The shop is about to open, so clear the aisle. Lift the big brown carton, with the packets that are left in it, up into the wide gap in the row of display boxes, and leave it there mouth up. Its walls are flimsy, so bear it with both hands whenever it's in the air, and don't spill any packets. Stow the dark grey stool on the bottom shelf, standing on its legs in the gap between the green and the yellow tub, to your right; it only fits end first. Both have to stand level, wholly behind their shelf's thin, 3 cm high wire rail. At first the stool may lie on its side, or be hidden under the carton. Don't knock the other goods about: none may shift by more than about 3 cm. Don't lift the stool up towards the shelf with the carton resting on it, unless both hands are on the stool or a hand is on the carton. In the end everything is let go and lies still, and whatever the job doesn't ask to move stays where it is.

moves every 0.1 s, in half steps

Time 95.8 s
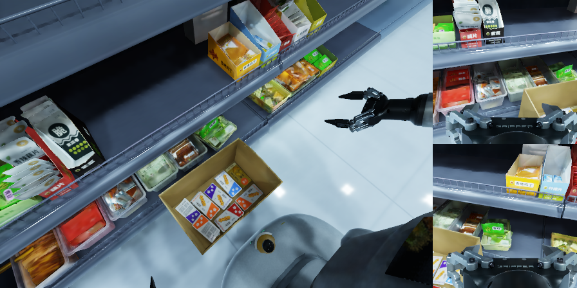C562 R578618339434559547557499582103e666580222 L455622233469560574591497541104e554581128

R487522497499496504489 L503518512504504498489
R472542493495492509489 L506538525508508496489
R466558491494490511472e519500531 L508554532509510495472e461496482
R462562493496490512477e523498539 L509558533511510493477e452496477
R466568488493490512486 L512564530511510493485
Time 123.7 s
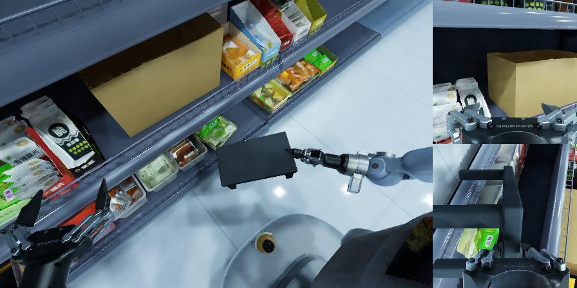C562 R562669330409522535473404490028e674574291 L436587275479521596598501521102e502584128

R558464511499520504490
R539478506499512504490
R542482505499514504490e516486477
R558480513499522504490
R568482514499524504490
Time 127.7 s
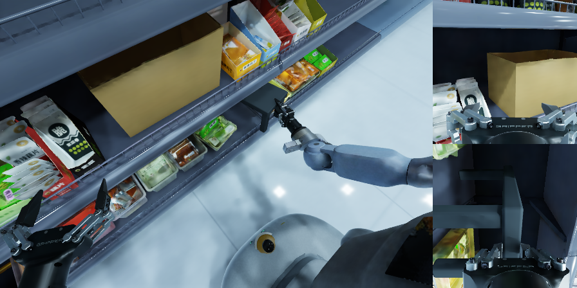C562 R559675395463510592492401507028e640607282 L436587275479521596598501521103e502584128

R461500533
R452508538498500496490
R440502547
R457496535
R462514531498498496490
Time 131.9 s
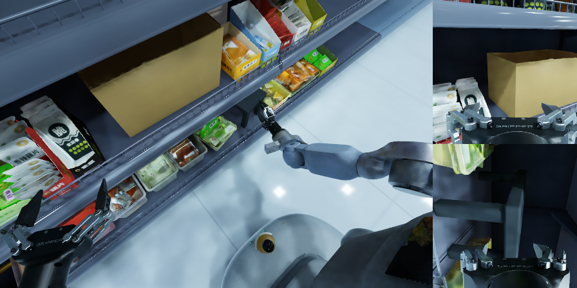C562 R547693399462515591486402511080e617612288 L436587275479521596598501521103e502584128

R514476463502498504507
R521460471505488504520
R531442468505478504518
R544434461502482501514
R531422455502486504500
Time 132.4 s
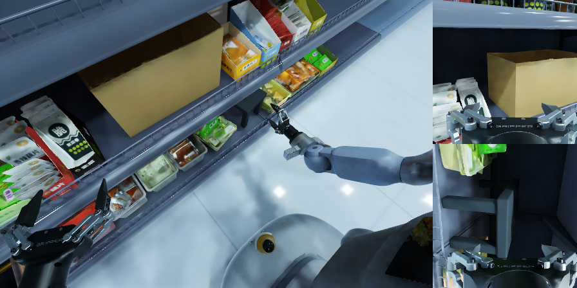C562 R556684388451516586485402510102e640607284 L436587275479521596598501521103e502584128

R516424464503490505500
R520440478503494502500
R506462489
R500478503
R497484507
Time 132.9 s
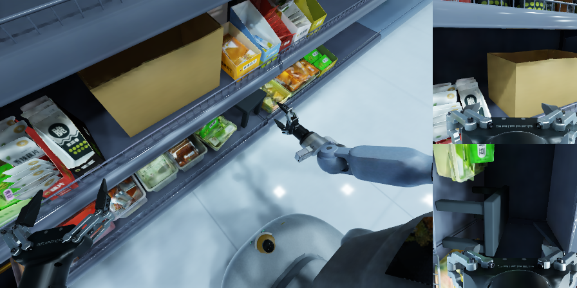C562 R559677383447515583485401509103e652601282 L436587275479521596598501521103e502584128

R499486507
R501488508
R501488508
R499490507
R499492504
R499494504
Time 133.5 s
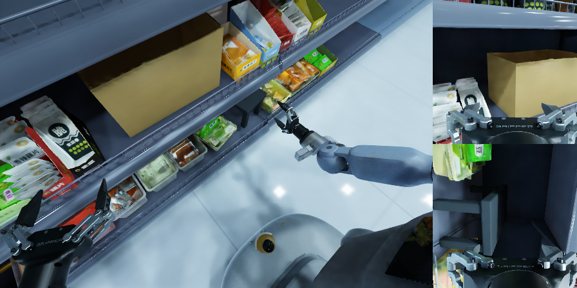C562 R559675384447514584486401508103e652601282 L436587275479521596598501521103e502584128

hold
hold
hold
hold
hold
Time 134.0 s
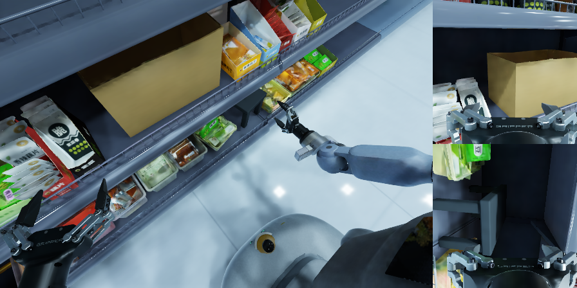C562 R559675384447514584486401508103e652601282 L436587275479521596598501521103e502584128

hold
hold
hold
hold
hold
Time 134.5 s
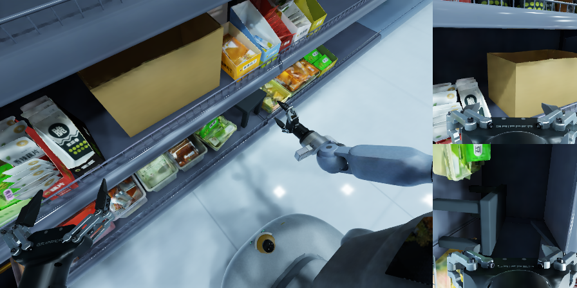C562 R559675384448514584486401508103e652601282 L436587275479521596598501521103e502584128

hold
hold
hold
hold
hold
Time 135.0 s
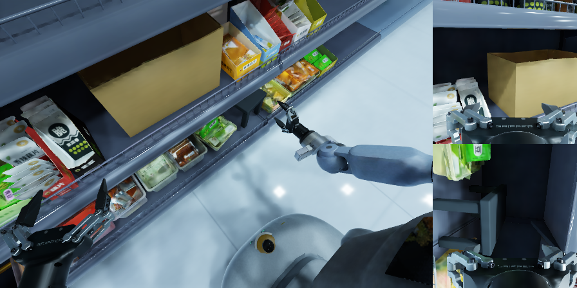C562 R559675384448514584486401508103e652601282 L436587275479521596598501521103e502584128

done
